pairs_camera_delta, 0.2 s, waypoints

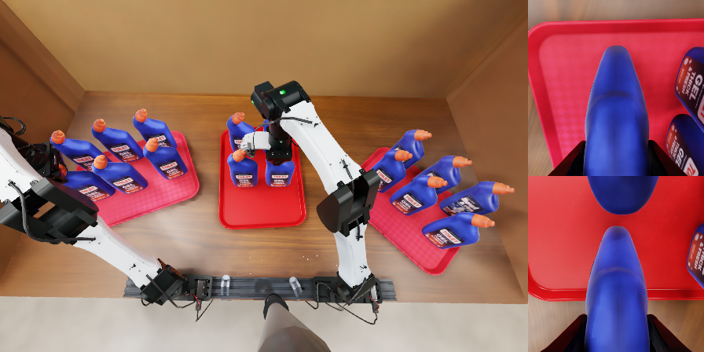R 38 -54 712, -2 43 90, -3 -90 43, 36. L -579 -3 684, -3 39 92, -37 -86 35, 36. Camera 811, 1 -42 -91

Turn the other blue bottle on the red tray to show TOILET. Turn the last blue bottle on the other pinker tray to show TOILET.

R: position x=-2 y=+5 z=+2 rotation rx=+0.1 ry=-0.6 rz=-1.4 grip=+18 | L: position x=-2 y=-1 z=+3 rotation rx=+0.3 ry=-0.8 rz=+0.1 grip=+17
